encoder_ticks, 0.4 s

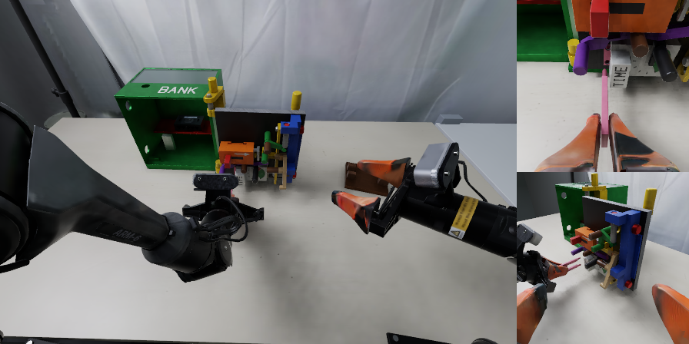R joints -19 74 -13 -76 -65 37, 258 -178 194, 68 70 -23, 71 -70 -3, 99. L joints -53 117 -43 -71 -47 22, 331 56 54, 86 -3 -51, -4 -100 -1, 5. Camera -14 -12 481, 72 0 -70, 0 -100 0
1837,2890,1901,1186,1314,2464,99,1447,3374,1557,1241,1510,2301,5

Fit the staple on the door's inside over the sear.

1837,2890,1901,1186,1314,2464,100,1466,3391,1547,1278,1508,2284,0
